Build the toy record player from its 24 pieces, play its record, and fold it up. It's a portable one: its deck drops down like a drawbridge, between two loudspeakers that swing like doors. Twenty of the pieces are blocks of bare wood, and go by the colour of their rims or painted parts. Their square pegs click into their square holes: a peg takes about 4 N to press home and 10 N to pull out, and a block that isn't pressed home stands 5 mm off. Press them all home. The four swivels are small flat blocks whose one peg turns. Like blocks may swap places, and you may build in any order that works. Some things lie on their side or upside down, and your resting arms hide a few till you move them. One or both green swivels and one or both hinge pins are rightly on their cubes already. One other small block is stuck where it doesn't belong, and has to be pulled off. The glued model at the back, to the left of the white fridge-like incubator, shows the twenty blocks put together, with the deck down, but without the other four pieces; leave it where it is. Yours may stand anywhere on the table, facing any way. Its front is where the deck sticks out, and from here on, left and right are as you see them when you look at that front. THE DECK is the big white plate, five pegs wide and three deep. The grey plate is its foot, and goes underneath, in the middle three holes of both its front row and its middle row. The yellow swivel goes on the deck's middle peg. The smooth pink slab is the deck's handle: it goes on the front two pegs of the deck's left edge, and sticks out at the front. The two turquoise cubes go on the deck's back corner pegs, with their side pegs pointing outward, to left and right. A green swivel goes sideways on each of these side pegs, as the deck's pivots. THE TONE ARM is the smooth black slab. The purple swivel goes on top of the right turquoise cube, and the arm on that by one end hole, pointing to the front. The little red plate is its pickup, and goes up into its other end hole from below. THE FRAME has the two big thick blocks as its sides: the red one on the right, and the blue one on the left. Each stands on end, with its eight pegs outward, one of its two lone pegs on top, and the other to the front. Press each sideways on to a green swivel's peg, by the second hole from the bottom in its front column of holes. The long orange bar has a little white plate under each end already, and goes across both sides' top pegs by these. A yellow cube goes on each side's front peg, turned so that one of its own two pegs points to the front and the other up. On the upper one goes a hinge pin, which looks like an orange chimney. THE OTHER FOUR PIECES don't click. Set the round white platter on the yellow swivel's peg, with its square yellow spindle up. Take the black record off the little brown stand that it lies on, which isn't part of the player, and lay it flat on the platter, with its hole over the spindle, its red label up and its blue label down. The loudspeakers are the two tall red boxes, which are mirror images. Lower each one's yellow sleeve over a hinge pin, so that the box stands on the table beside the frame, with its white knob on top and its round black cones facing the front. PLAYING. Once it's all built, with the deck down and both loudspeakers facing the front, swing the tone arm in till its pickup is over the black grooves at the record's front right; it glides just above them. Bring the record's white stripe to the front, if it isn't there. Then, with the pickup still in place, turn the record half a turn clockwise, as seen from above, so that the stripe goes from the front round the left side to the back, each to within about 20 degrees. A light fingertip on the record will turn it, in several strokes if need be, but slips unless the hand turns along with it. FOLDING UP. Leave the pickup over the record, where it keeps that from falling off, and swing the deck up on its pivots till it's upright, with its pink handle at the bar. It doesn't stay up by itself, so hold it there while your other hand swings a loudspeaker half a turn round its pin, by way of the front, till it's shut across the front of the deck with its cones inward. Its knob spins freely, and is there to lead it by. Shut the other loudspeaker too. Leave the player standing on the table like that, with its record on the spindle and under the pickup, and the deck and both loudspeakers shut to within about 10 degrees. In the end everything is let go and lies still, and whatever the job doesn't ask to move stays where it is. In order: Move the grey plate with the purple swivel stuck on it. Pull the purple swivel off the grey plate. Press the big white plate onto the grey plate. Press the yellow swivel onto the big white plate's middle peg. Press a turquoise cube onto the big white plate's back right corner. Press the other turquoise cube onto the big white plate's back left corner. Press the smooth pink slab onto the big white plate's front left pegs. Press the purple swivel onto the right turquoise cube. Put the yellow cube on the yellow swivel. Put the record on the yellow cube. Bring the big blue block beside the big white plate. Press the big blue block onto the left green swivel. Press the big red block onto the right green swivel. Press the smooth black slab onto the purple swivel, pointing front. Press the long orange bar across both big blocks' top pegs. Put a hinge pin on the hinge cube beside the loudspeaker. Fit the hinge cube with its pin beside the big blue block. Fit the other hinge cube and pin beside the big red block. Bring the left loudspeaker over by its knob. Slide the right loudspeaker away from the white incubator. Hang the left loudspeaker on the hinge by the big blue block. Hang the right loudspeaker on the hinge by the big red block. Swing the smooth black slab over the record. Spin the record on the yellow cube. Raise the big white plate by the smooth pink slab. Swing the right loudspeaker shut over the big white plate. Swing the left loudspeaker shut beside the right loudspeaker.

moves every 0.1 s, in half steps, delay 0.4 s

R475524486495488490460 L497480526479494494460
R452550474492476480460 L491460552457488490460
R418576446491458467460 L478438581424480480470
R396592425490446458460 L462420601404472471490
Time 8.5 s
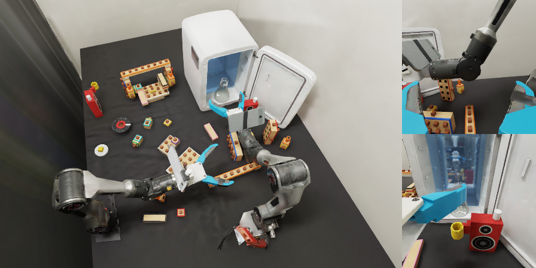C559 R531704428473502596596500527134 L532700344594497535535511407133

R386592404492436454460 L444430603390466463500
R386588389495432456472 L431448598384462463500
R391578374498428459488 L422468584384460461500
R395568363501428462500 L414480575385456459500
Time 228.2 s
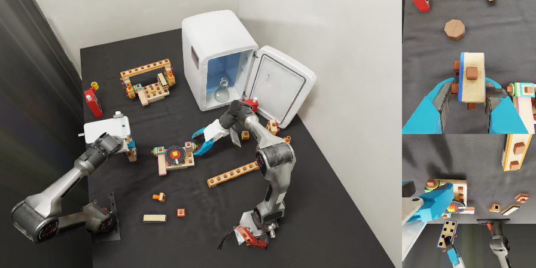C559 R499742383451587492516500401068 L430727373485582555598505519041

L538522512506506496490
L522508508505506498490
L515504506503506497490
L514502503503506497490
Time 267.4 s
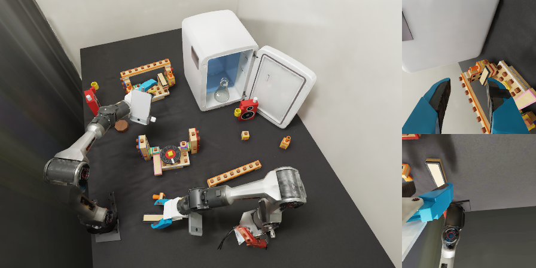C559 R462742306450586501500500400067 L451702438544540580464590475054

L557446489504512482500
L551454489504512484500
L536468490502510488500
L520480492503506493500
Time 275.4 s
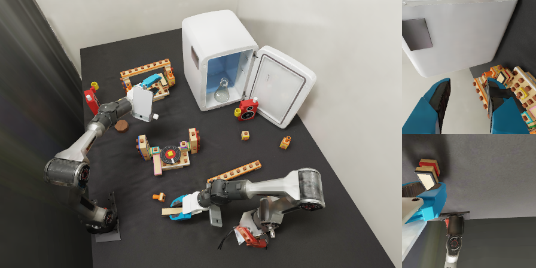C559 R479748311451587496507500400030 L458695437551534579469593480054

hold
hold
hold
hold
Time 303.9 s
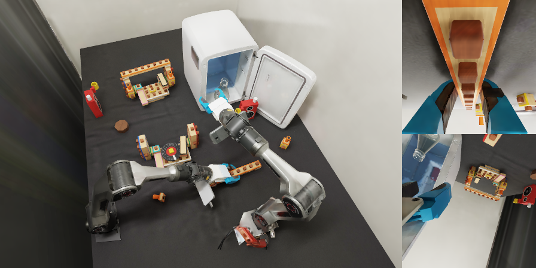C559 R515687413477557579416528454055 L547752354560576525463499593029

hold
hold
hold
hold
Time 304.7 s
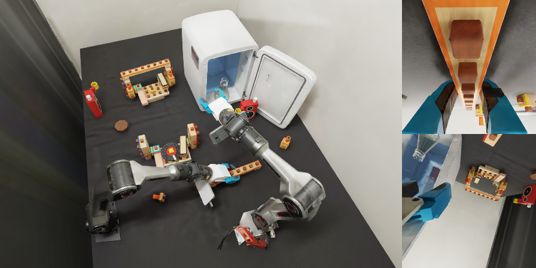C559 R515687413477557579416528454055 L547752354560576525463499593029

R486598525462490494478 L464408506512514513490
R475630527452484497495 L438382517526528521490
R467650526448478502500 L405386531537544531490
R459654523448474508500 L380404541539550538490
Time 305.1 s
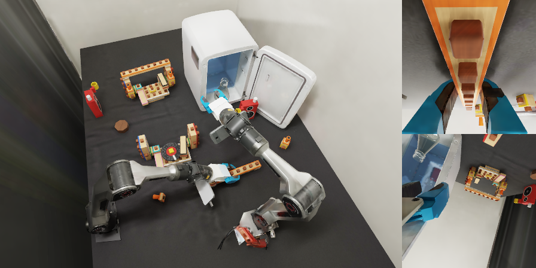C559 R516689414477560576416527453025 L545751354558578524463499593029

R457642523453476517500 L365430541534552540490
R459630523460478521500 L357444540527552538490
R464608521467482524500 L358446537517546528490
R471592521474484524500 L361442534511542521490
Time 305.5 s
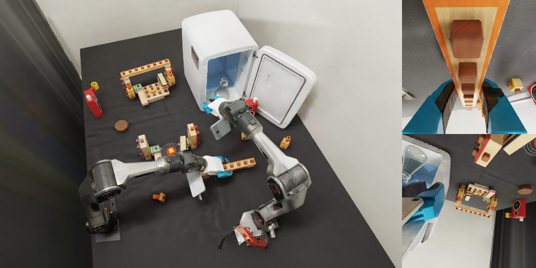C559 R513710419471578556420513441021 L532735357550583525482482597029

R477570517482488521500 L372434535504532508490
R482556515485492518500 L380428536499524497490
R485532507491494514500 L397418547496508482490
R486512503495496509500 L414410553494496470490
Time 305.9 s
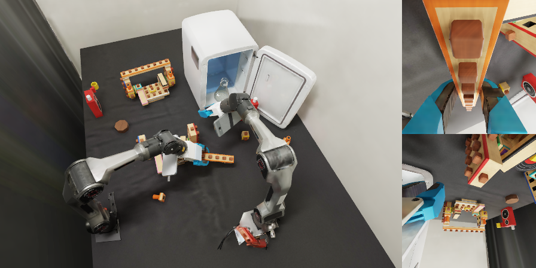C559 R509731423458583536426492433021 L507728365538590523511471595029

R487502500498496506500 L426404566491476460490
R488500498 L432402579490462453490
R491502497 L435430578482448451490
R491502497 L438458575473442452490
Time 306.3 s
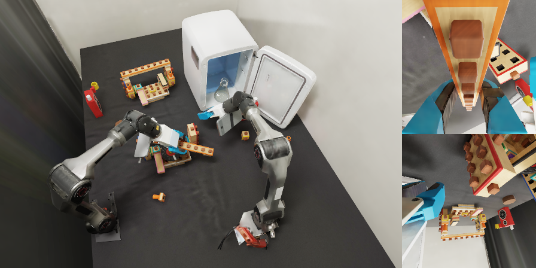C559 R508738425452582531428483432021 L484716375544588517512475596029

R494502498 L461504535471460464490
R496502499 L486544497471480474490
L506560479480496486490
L511558481488502491490
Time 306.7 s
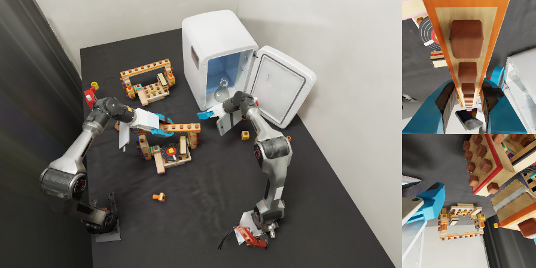C559 R507737425450582530429482432021 L471707389558578525478486596029

L511530493
L509510503
L509498505
L509496505
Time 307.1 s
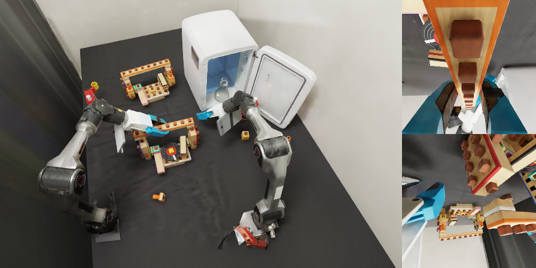C559 R507738424450581529430481431021 L470716387562577518472500596029

L507498503
L507498503
L507498503
L504500501
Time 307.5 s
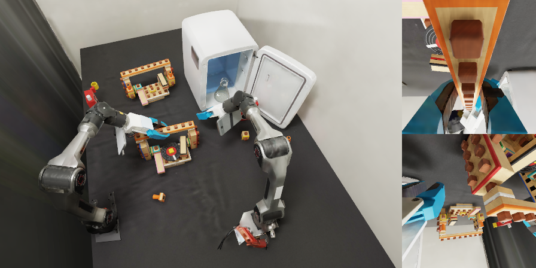C559 R507738425450581529430481431021 L470717387562577518472500596029

hold
hold
hold
hold
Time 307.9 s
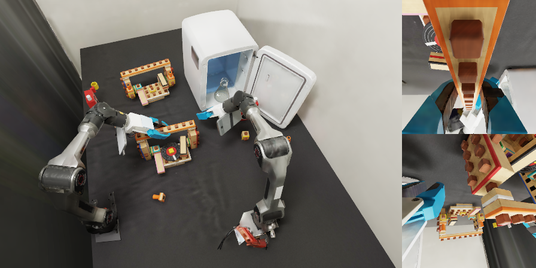C559 R507738425450581529430481431021 L471716387563575519472500596029

hold
L499502497
L500504496
L500504496
L500504500
L500504500
L498506499
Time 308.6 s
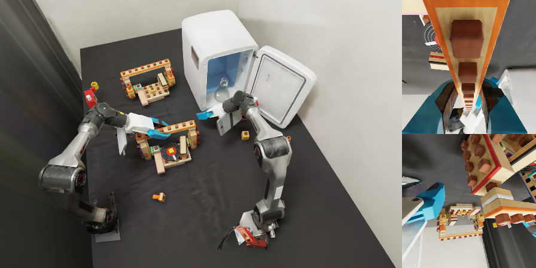C559 R507738425450581529430481431021 L471717387563575518472500596029

L498508499
L496512499
L497514497
L497516497
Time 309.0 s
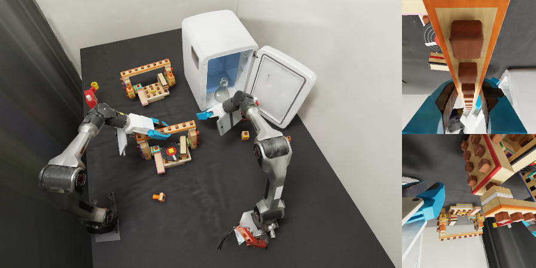C559 R507738425450581529430481431021 L471717387564575519472500596029

L497514497
L497510497
L495510496
L495510496
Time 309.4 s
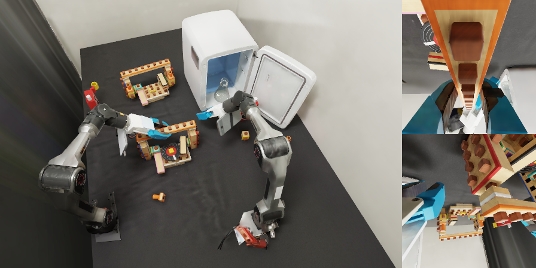C559 R507738425450581529430481431021 L471717387564574519472499596029

L495510496
L495510496
L495510496
L495508496
L497508497
L497506497
L497506497
L497506497
L497504497
L499504497
L499504497
L498504499
L498504499
hold
L500506500
L503508499499500504490
L503508499
L500506500
L500506500
L500506500
L500506500
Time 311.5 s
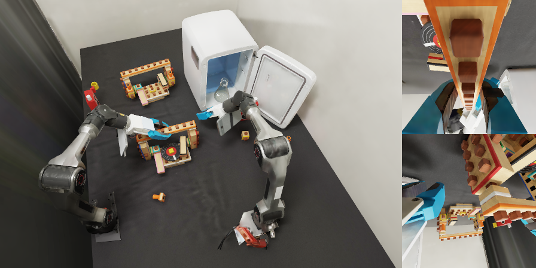C559 R507738425450581529430481431021 L471718387564574520472499596029

L500506500
L500506500
L500506500
L500506500
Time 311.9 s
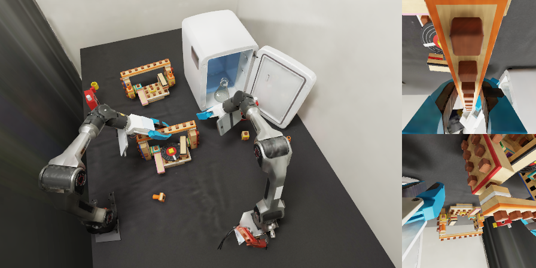C559 R507738425450581529430481431021 L471718387563575519472499596029

L500506500
L500506500
L500506500
L500504500
L499508497497502503490
L498510495496504505490
L498510493496504505490
L498510495
L498510495
L498508495
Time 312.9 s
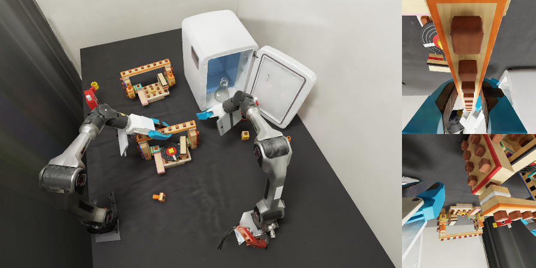C559 R507738425450581529430481431021 L471718387563576519472499596029

L498508495
L498508495497506501490
L499508497497504501490
L498508499499500502490
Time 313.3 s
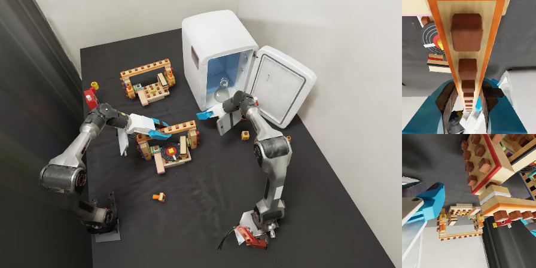C559 R507738425450581529430481431021 L471718387562576519472499596029

L498508499
L498508499
L498508495
L498508495
L500508496
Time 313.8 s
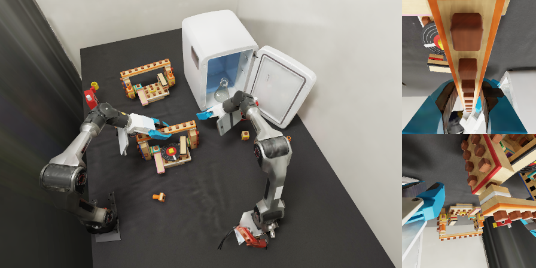C559 R507738425450581529430481431021 L471718387562576518472500596029

L500508496
L498508495
L500508496
L500508496
L498508495
L498508495
L500508496
L500508496
L497500497500500500490
L496494500503500499490
L496496499501502498490
L496496499
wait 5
L499494502
L499494502
L499494502
L499494502
L499494502
L501494503
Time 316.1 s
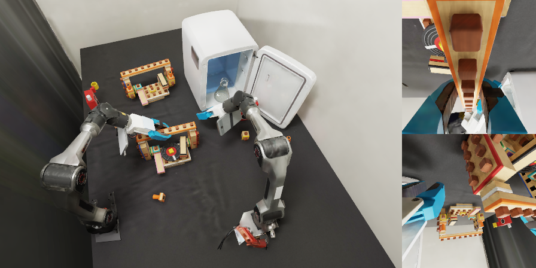C559 R507738425450581529430481431021 L471719387562577517474500596029

L501496503
L501496503
L500502500
L501510498501498503490
L496522492498500506490
L492532488495502509490
L489542483492504510490
L485550477489504513490
L480560473488506515490
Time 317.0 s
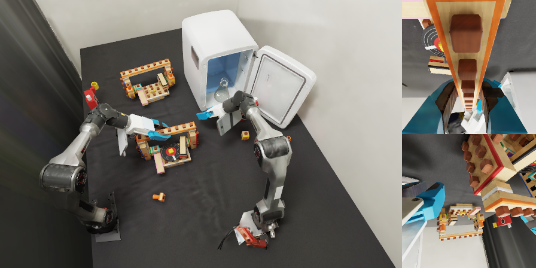C559 R507738425450581529430481431021 L471719387562576518473499596029

L474568471487506517490
L472576466484508520490
L466584464483510522490
L468580465484508520490
L468578465484508520490
L468578465484508520490
L468578465484508520490
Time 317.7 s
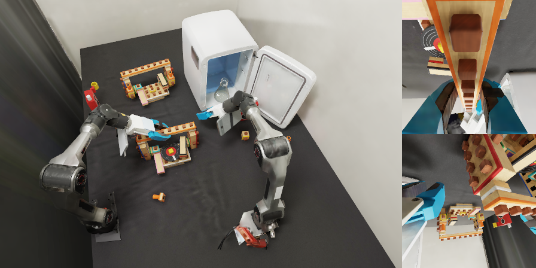C559 R507738425450581529430481431021 L471720387561577518473499596029

L468578465484508520490
L468576465484508520490
L479554477489506513490
L490530488493502508490
L495520492496502505490
L498514493497500503490
L496516492
L496518492
L496518492
L496518492
L496518492496502505490
L496518492496502505490
L496516492
L496516494
L495514496
L495514496
L495514496
L493516495
L493514495
L496516494
L496516494
L496514494
L493514495
L491522490493502506490
L488530487493504508490
L484542481489504511490
L477552476489506513490
L473562471486508516490
L468570465483508517490
L463578463482510521490
L459586457481512523490
L452594452478512526490
L447602448477514528490
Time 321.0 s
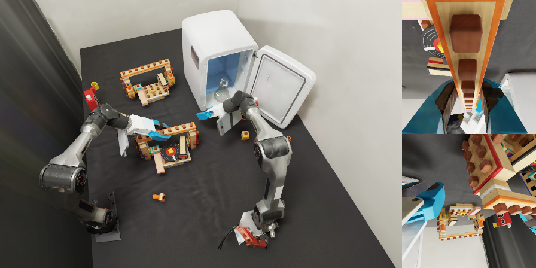C559 R507738425450581529430481431021 L471720387561577518473499596029

L441608442476514530490
L436614436475516533490
L430622431472518534490
L424630424471520536490
L425628425471520536490
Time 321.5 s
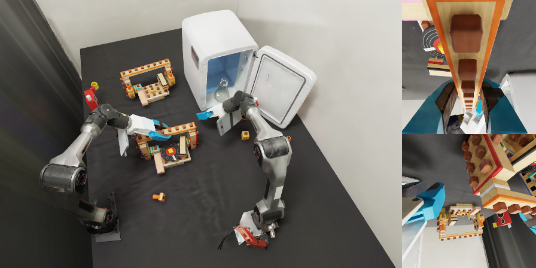C559 R507738425450581529430481431021 L471720387561577518473499596029

L425626425471520536490
L425626425470520536490
L425626425470520534490
L425626425470520534490
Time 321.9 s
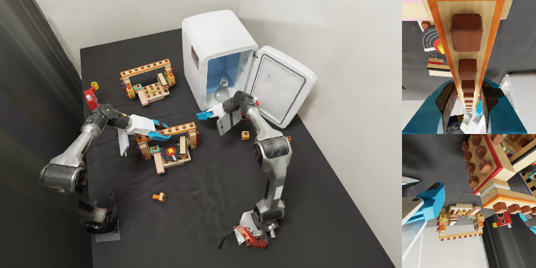C559 R507738425450581529430481431021 L471720387560578518472499596029

L425626425470520534490
L425626425470520534490
L425626425470520534490
L449588449479514522490
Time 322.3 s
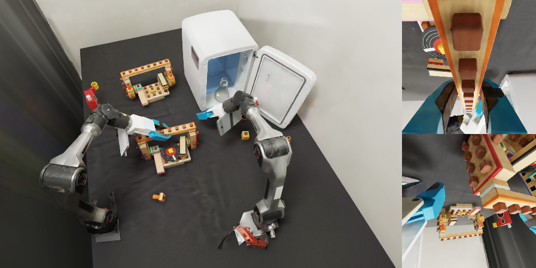C559 R507738425450581529430481431021 L471720387560578518473498596029

L471552470487508512490
L485528482493506506490
L498504495498502499490
L494514493
L493518491495502502490
L491520490495502502490
L491520490493502502490
L491520490493502502490
L491520490495502502490
L491520490495502502490
L491520490495502502490
L491520490495502502490
L491520490495502502490
L491520490495502502490
L491520490494502504490
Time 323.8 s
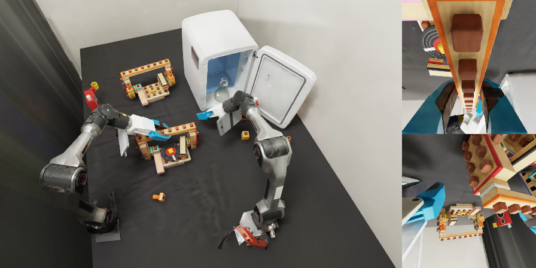C559 R507738425450581529430481431021 L471720387560578518473498596029

L491520490494502504490
L495508496497502501527
L499498502503500499527
L497498501503500499522
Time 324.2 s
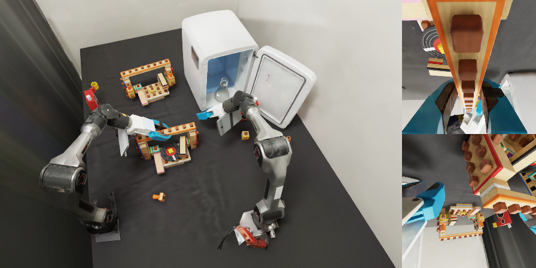C559 R507738425450581529430481431021 L471720387560578518473499596031

L514474509505498491500
L522462515508498490500
L522460517508498490500
L522458517508496490500
L522458517506496489500
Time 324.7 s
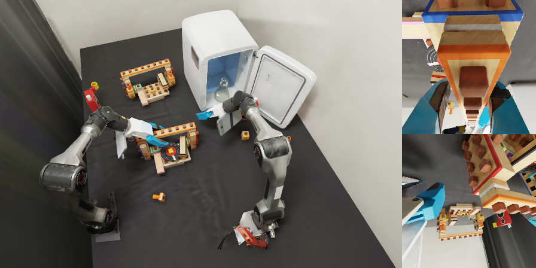C559 R507738425450581529430481431021 L467726384557581515474500597055

L520462516508498490500
L517466513507498492500
L512478509504500495500
L507488505
L502496501
